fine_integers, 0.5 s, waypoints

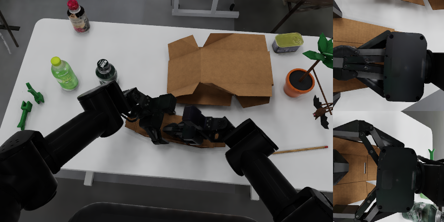R 440 42 21, 6 84 -55, 100 -6 1, 0. L 448 32 13, -9 -66 -74, -100 6 6, 101. Camera 140 4 896, 39 6 -92, 15 -99 0
44002,4190,2145,-16796,-15831,-9192,0,44758,3164,1310,17333,-18085,6010,10100

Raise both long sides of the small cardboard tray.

43628,3979,1563,-16923,-15881,-8965,0,45585,2578,358,17299,-17829,5704,10638
